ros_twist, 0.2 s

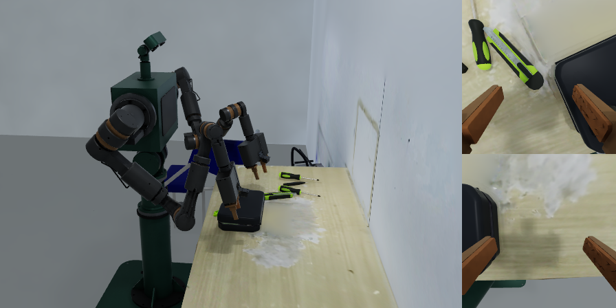R 390 -372 136, 25 0 -97, 0 -100 0, 71. L 454 -10 124, 30 -3 -95, -43 -89 -10, 57. Camera 519 -1773 848, -10 93 -34, 99 11 0

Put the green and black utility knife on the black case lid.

right_twist: {linear: {x: 0.000, y: 0.000, z: 0.000}, angular: {x: 0.00, y: 0.00, z: 0.00}}
right_gripper: {position: 0.072}
left_twist: {linear: {x: 0.099, y: 0.067, z: -0.015}, angular: {x: -0.16, y: -0.42, z: 1.52}}
left_gripper: {position: 0.056}
